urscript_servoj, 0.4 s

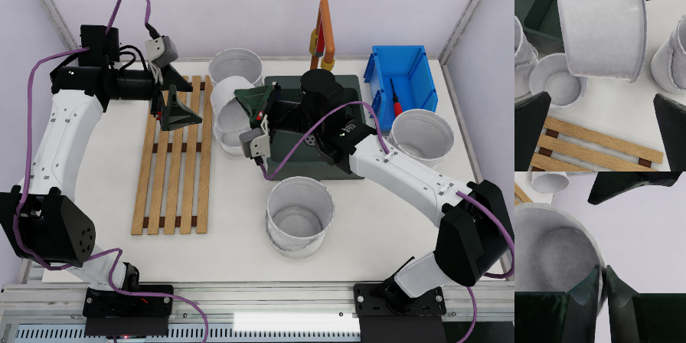R joints 38 87 67 9 -34 -87, 339 46 325, 30 94 -15, 17 10 98, 5. L joints -4 90 90 -48 63 40, 344 142 304, 24 -91 -34, -95 -29 9, 87. Camera -171 1 943, 48 1 -88, 0 -100 -1
servoj([0.6693, 1.5121, 1.1742, 0.1586, -0.5886, -1.5259]) # right
rq_move(239) # right
servoj([-0.0681, 1.5778, 1.5749, -0.8449, 1.1027, 0.6959]) # left
rq_move(2) # left

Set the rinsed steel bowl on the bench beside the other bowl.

servoj([0.6693, 1.5129, 1.1742, 0.1564, -0.5888, -1.5263]) # right
rq_move(255) # right
servoj([-0.1319, 1.6028, 1.6189, -0.8474, 1.0126, 0.6579]) # left
rq_move(0) # left
